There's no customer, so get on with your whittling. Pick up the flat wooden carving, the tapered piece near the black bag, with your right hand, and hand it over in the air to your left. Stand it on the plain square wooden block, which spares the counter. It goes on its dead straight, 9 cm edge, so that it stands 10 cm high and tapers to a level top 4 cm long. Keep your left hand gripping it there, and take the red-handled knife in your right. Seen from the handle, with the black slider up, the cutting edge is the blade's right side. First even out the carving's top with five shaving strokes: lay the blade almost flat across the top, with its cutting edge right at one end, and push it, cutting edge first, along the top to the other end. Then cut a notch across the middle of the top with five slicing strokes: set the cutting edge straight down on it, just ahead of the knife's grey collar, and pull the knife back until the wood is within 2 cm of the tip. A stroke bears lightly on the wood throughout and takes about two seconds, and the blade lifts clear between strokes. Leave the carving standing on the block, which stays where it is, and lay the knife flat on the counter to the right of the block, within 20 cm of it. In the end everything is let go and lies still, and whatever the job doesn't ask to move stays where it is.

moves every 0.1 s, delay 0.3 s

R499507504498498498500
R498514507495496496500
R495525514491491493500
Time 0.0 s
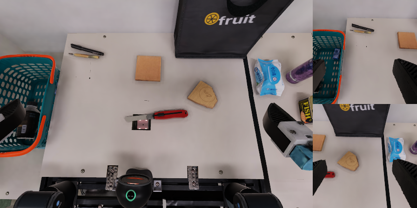C574 R563569267497565576600500503096 L423571269503565576600497498096

R495534520488488491500
R494539524486486490500
R492539525486485490500
R491539525486485491500
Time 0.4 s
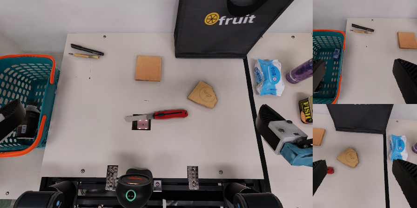C574 R562574268496570571599496509096 L423571269503565576600497498096

R491539525486484492500
R491540525487483492500
R490540525487483493500
R490541525487483494500
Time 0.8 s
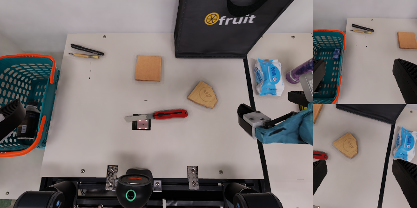C574 R560587275494582557596488526096 L423571269503565576600497498096

R489541524487483494500
R489541524488482495500
R488541525488481496500
R488540526489481497500
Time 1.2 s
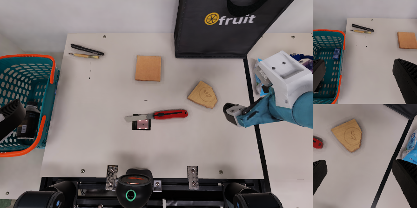C574 R558602282493592540588487545096 L423571269503565576600497498096

R487540527490480497500
R486542526491480498500
R485543526491479498500
R486538522493482499500
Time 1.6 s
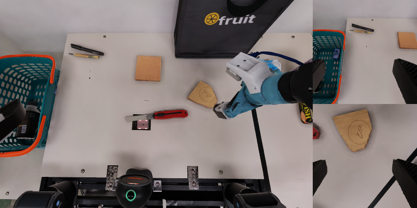C574 R555617288491597522577493564096 L423571269503565576600497498096

R487532518495484500500
R489522514497489501500
R491515511499492501500
R494507509500495501500
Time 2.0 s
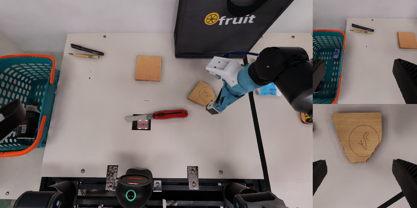C574 R551631294491599508561500579096 L423571269503565576600497498096

R495502507501497501500
R496499507
R496499506
R496499505
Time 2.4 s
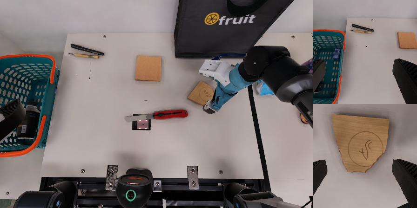C574 R550637296490599503554503584096 L423571269503565576600497498096

R497499505
R497500504
R498500503
hold
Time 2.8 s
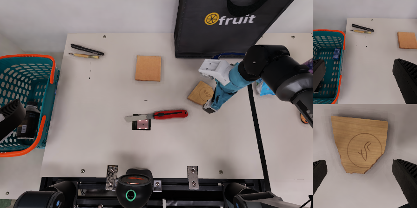C574 R549636297490599504554502584096 L423571269503565576600497498096

hold
hold
hold
R500503501
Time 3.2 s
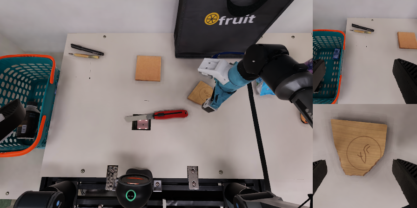C574 R549636297489599504553502585096 L423571269503565576600497498096

R500507501500501500500
R499513501
R499519500
R498521498
R496520498
R492515500
R489511502
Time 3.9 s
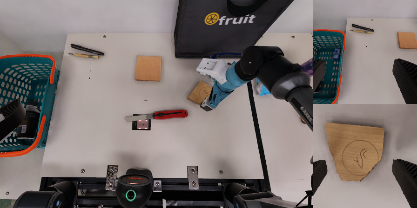C574 R548640299489599506554501584096 L423571269503565576600497498096

R486507504
R484504508
R485501509
R487501508
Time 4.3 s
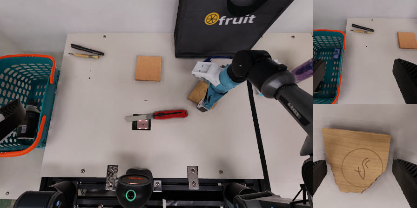C574 R546644300489599505552502585096 L423571269503565576600497498096

R491501505
R495501502
hold
R501500498
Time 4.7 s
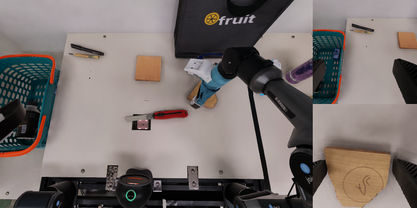C574 R540645303489599505553502585096 L423571269503565576600497498096

R502500498499502499471
R502500498499501499471
R502500498499501499478
R502500498499500499478
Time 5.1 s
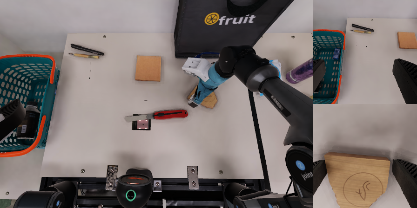C574 R539645304488599506553501585093 L423571269503565576600497498096

R501500499500500499479
hold
hold
hold
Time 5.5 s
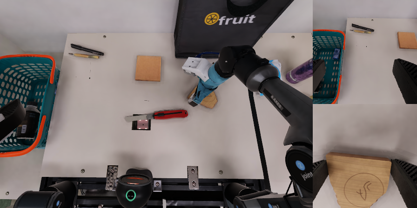C574 R539645304489599505554502584089 L423571269503565576600497498096

hold
R501491500502500500490 L505501503499502499460
R500481500505500501490 L510503505498505499460
R499477501506511505490 L519506510496509498466
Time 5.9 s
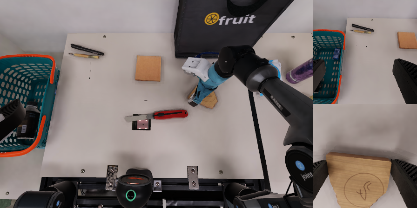C574 R539645304489599505554501584089 L423571269503565576600497498096

R497476501505522509490 L527508514495512497485
R497483500502533512490 L533508517494514496494
R497487502501539515490 L535506518495514495500
R497489503500541516490 L536505519495514495500
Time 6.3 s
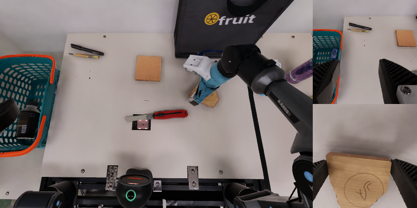C574 R539641304488599510558499582089 L426573271507567574600497493051

R497489504499542517490 L537504520495514495500
R496488505499542517490 L538504520495515495500
R496488506499542518490 L539505520495515494500
R496488506498541518490 L540505520495514494500
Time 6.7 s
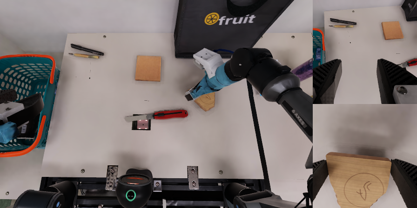C574 R538637303481597515585508553089 L435577276520573566598492479048

R497488506497541518490 L541506520495514494500
R496488506497541519490 L542506521495513493500
R497488506497541519490 L543506521495513493500
R497489506496541520490 L544507521495513493500
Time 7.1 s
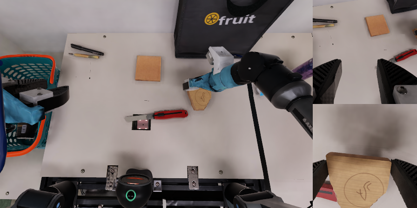C574 R537635304474594522596524510089 L446581282533577555593485466048

R497488506495540520490 L544508521495513493500
R497488506495540521490 L545508521495513492500
R496488507495540521490 L545508521496512492500
R496488507494540522490 L545508520496511491500
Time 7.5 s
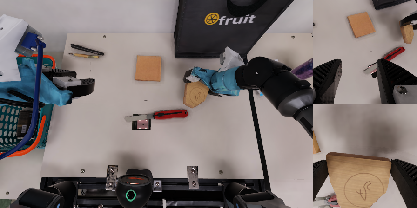C574 R536632304468590529585540467089 L459585288544579543586476455048

R497489507494539522490 L545508519496511491500
R497489507493539523490 L545508519496511491500
R497489507493538523490 L545509519497510491500
R497489508493538524490 L544509519497510491500
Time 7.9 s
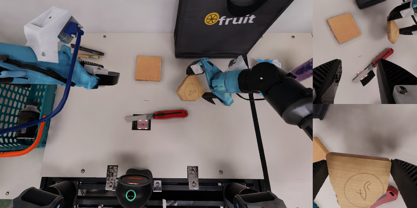C574 R534630305464586536554551433089 L471590295554578532578467447048

R497489508492538524490 L544510518497509491500
R497489508491538524490 L544510517498509491500
R497489507491537524490 L545511516498508490500
R496490507491536525490 L544512516498508490500
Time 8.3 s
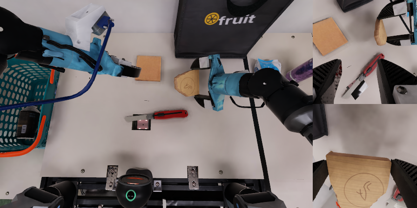C574 R532628306461581543510550414089 L484595301563575521569458441048

R494491506491535526490 L544513516498507490500
R494491506490535526490 L543514514498507490500
R494491506489535526490 L543515513498507490500
R495491506491531523490 L537514509498506491500
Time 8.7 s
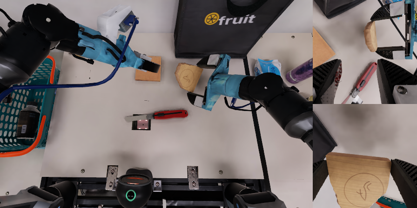C574 R531626308460577550464537414089 L497602306571570512560450438048

R497493505492527520490 L532512507498505493500
R498494505495520515490 L523507504498503494500
R499495504497515512490 L518503502499502495500
R500495503499509507490 L512499500500502496500
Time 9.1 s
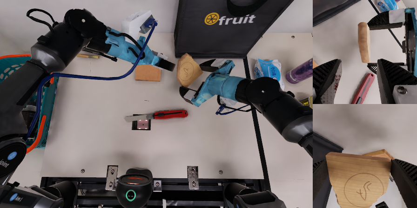C574 R528625309460574554430513430089 L508609310576564505552443436048

R501495502500506504490 L509496500501501497500
R502496502501504502490 L507494499
R502496502501503502490 L506493500
R502496502 L506494499
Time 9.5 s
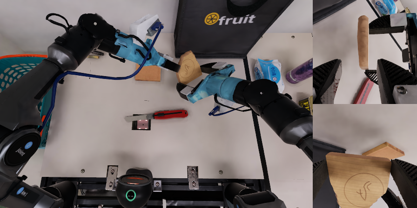C574 R527624310460572556420502440089 L512613311578562503550440437048

R502496502 L506494499
R502497502 L505494499
R502498501 L503496499
L501498500
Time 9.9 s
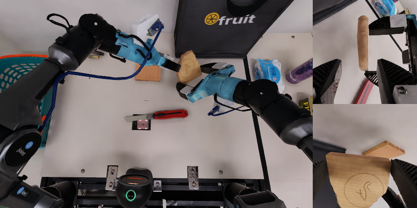C574 R527624310460572557419501441089 L512612311579562503549440437048

hold
hold
hold
L506504499
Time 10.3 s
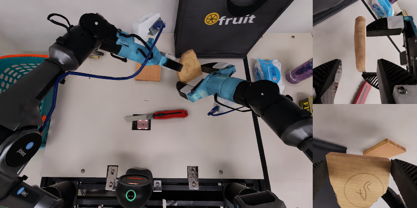C574 R527623310460571558418501442089 L513611311580561503548440436048

L512509498500501500500
L516512498
L517514498
L515513500
L513511501
L510508502
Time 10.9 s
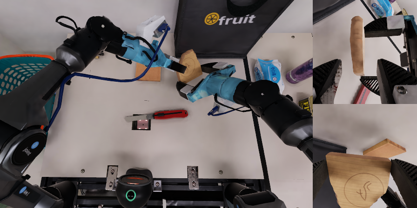C574 R527623310460571558419501442089 L517613310580560502547440435048

L507506502
L504504501500500500460
L502502501500500500460
L501502501500500500466
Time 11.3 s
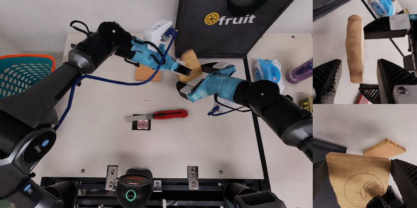C574 R527623310460571558418501442089 L521617310580561502547440435048

L501500499500501500484
L500501499500501500484
L500501499500501500484
hold
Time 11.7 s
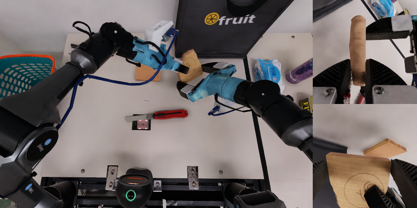C574 R528623310460571558418501442089 L522617311580560502547440436016

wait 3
R499501500500500500514
R499501500500500500507
R500501500500500500506
hold
hold
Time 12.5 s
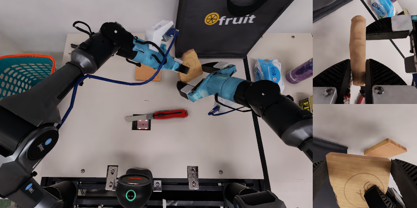C574 R528623310460571558418501442092 L522617311580560502547440435016

hold
R504493492502500500500
R508485485504501500500
R508481479510492493500
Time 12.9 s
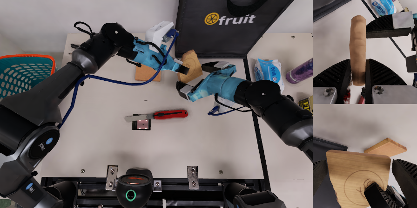C574 R528623310460570559418501443095 L522618311580560502547440435016

R506480477514484487500
R503486478517474479500 L494498503503501500490
R499491479518468475500 L489498506506502501490
R496496480518464472462 L479498511512505502490
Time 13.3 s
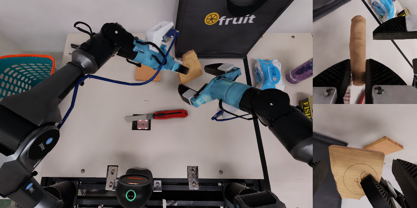C574 R529618306460568562420507440095 L522618311580560502547440435016

R494499481519463472462 L470497516517507503490
R492501482518463472476 L463499518519509504490
R491503483518462472495 L461500518520510504490
R489504484518462474500 L461502515519511505490
